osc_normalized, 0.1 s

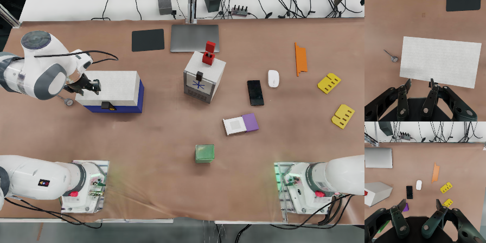R 570 -540 449, 1 1 -100, 1 -100 -1, 85. L 360 460 215, 7 12 -99, 13 -99 -11, 57. Camera -16 32 933, 31 2 -95, 0 -100 -2

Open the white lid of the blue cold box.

[0.000, 0.000, 0.000, 0.000, 0.000, 0.000, -1.00, -0.030, -0.049, -0.043, -0.030, 0.016, -0.049, -0.36]
